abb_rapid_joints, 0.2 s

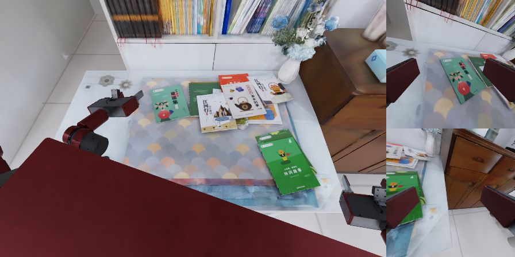R joints 75 -65 -80 -126 18 45 -7, 425 -430 152, 92 -1 -38, 11 -95 29, 92. L joints -68 -96 105 -142 19 52 -24, 496 429 167, 93 1 -36, 12 -95 29, 92. Torso joints 564. Base. Head 19 57. Camera 91 18 725, 51 18 -84, 33 -94 0
T_ROB_R: MoveAbsJ [74.8,-64.8,-80.0,-126.3,18.2,44.5,-7.3], vmax, fine, tool0;
T_ROB_R: g_MoveTo 91.5;
T_ROB_L: MoveAbsJ [-67.8,-95.6,104.5,-142.1,18.8,52.4,-24.3], vmax, fine, tool0;
T_ROB_L: g_MoveTo 91.7;
Set_torso [564.0];
Set_base [0.0,0.0,0.0];
Set_head [18.8,57.3];

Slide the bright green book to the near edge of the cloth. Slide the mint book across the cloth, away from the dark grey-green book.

Set_base [8.5,3.7,-0.4];
